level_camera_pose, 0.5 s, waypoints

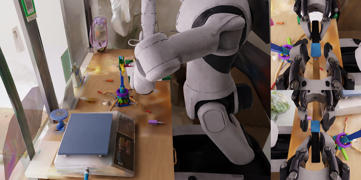R 56 650 1050, -9 50 -86, -100 -2 9, 20. L 55 648 1020, 9 48 87, 100 -3 -8, 37. Camera 825, 0 58 82, 100 0 0
R514662513491550414400498509020 L514662505509548587600497492037

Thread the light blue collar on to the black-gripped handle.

R514663513491550414400498509003 L513660500509548587600498492037
